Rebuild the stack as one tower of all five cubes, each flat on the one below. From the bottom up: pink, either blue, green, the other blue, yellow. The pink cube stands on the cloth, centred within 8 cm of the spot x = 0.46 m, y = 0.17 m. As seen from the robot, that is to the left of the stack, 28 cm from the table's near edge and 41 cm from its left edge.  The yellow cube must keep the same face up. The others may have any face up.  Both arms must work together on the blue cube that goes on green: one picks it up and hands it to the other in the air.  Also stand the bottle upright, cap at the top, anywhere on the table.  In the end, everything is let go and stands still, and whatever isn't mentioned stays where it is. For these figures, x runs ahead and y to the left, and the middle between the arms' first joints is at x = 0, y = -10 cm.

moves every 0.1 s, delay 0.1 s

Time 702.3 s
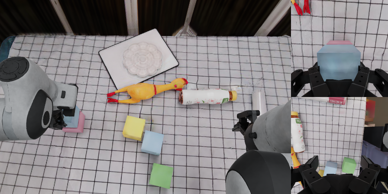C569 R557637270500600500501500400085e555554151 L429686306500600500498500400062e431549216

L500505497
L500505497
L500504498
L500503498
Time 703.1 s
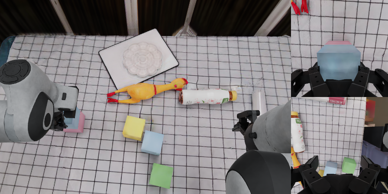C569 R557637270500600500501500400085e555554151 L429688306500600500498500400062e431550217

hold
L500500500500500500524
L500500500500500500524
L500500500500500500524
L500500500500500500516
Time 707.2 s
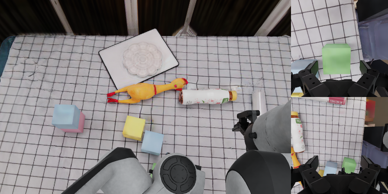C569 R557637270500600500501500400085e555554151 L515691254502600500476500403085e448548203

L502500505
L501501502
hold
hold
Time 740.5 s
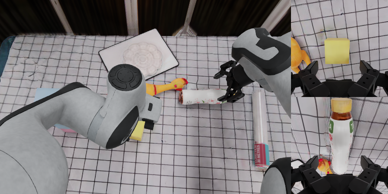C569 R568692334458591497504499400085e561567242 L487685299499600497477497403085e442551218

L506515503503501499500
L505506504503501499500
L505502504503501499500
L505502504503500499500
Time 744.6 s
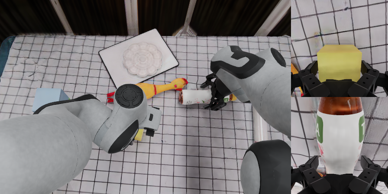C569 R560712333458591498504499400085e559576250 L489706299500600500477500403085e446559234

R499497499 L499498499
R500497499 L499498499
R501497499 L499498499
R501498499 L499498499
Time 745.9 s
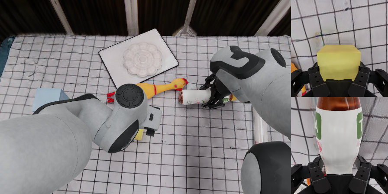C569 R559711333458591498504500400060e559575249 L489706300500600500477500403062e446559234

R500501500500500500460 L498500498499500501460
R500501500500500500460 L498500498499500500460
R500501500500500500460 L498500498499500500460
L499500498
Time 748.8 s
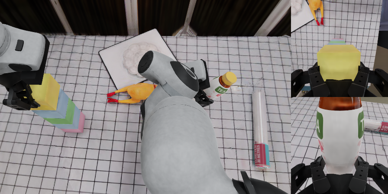C569 R561689328575566500503496400056e516574233 L431626304501600500499500400062e431546184

R508487520506500473490 L496514511500503502490
R507488520506500479490 L499511511501503502490
R507486519505500485490 L499508512502503502490
R507482517505500488490 L499506512502503502490
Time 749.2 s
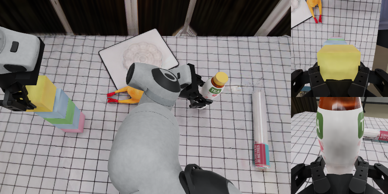C569 R561691329586551501503496400056e507583235 L429628303501600498500498400062e431546186

R506480515505500490490 L499505512502503502490
R505479514504500491490 L499505512502503502490
R504480512504500492490 L499505510502502501490
R504481512504499492490 L499504508
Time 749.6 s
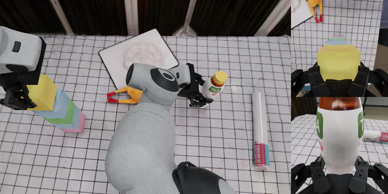C569 R562690330588548501503497400056e506585236 L429629305500600499498499400062e431546187

R503485510503499494490 L499502505
R502491506502500496490 L499500502
R501497503 L499498500
L499498500
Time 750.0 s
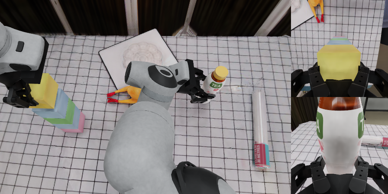C569 R563686333590543502503499400056e506586236 L429630306500600500497500400062e431546188

L499498500
L499498500
L499498500
L500498500
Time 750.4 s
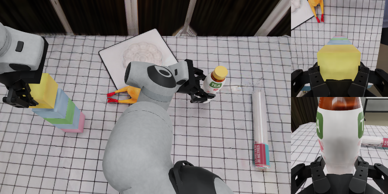C569 R563686333591542502503500400056e505587236 L429630306500600500497500400062e431546188

L500498500
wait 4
R499501499 L500501498
R499502499 L500502498
R499506499 L500506498
R500510499 L501510497
R500514499 L501514497
R499517499 L501518497
R499518499 L501517498
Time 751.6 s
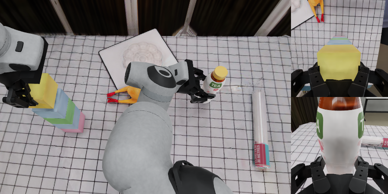C569 R563687333591542502503499400056e505587236 L429631306500600500497500400062e431546188

R499517500 L500515499
R499515501 L500512499
R499512502 L500509500
R499511503 L500508500
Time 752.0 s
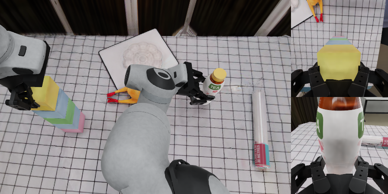C569 R563689332591541502503499400056e504588237 L429633306500600500497500400062e431546188

R499511503 L500507500
R499510503 L500507500
R500508502 L500506500
R500505501 L500505500
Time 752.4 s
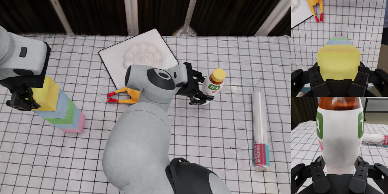C569 R563691333591542503503499400056e505589237 L429634306500600500497500400062e431546188

R499502500 L500502500
hold
R498499499
hold
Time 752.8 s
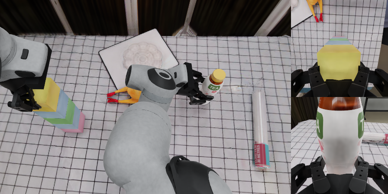C569 R563692333591542503503500400056e505590238 L429635306500600500497500400062e431546188

hold
R500499498
R500499498
R500499498
R500499498
R500499498
R500499498500500499529 L500499501500500500524
R500499498500500499529 L500499501500500500524
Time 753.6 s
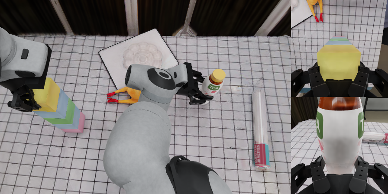C569 R563692333590543503503500400056e505590238 L429635306500600500497500400062e431546188

R500499498500500499529 L500499501500500500524
R501500498500500500522 L500499501500500500517
R501501498500500500513 L500499501500500500508
R501501498 L500499501
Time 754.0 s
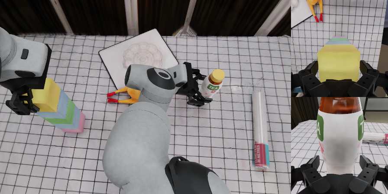C569 R563691333591542503503500400083e504590238 L429635306500600500497500400085e431546188

R501501498 L500499500
R501501498 L501500500
R501501498
R501501498
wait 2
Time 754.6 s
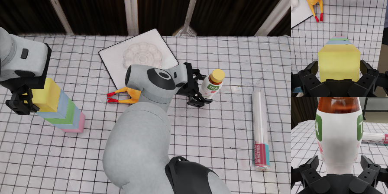C569 R563691333591542502503500400085e504590238 L429635306500600500497500400085e431546188

hold
R494498500 L500495500
R490496500 L500490500
R477489499 L500475500
R465483499 L501461498
R456479499 L501451496
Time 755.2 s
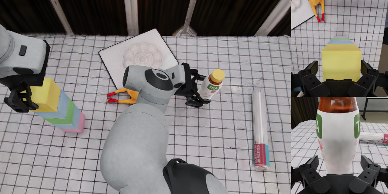C569 R560690332591542503504500400085e504589236 L429632307500600501497501400085e431546188

R451478499 L501446494
R460484499 L501456493
R471490499 L501468493
R485496500498502502500 L501483493
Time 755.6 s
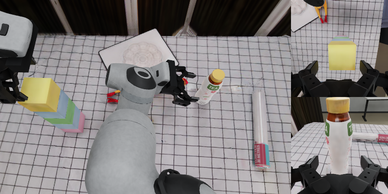C569 R547683332591541505505501400085e502587233 L429618308500600502497502400085e431546186

R494501501498502502500 L501493494
R497502501498502502500 L501498493497500500500
R498503501498502502500 L501499493497500500500
R498503502498502502500 L501499494
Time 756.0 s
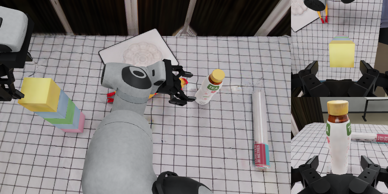C569 R545682332591541505504502400085e501587232 L429615307500600502497502400085e431546186

R497503502498502502500 L501499494
R497503502 L501499496
R498502502 L501498498
R499501502 L501499499
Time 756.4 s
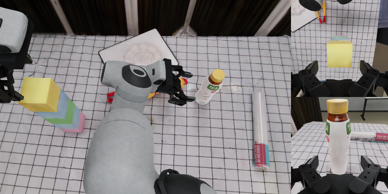C569 R545683332591542503503501400085e502587233 L429615306500600500497500400085e431546186

hold
hold
hold
hold
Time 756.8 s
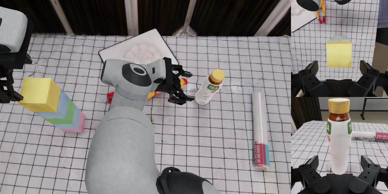C569 R545683332590543502503500400085e502587233 L429615306500600500497500400085e431546186

hold
hold
hold
hold
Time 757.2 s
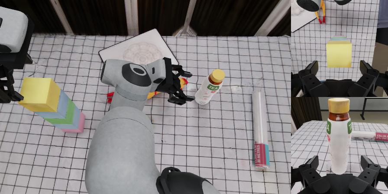C569 R545683332590543502503500400085e502587233 L429615306500600500497500400085e431546186

hold
hold
hold
hold
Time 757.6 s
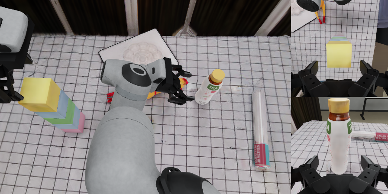C569 R545683332590543502503500400085e502587233 L429615306500600500497500400085e431546186

hold
hold
hold
hold
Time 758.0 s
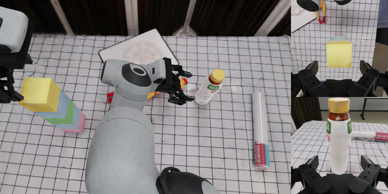C569 R545683332590543502503500400085e502587233 L429615306500600500497500400085e431546186

done
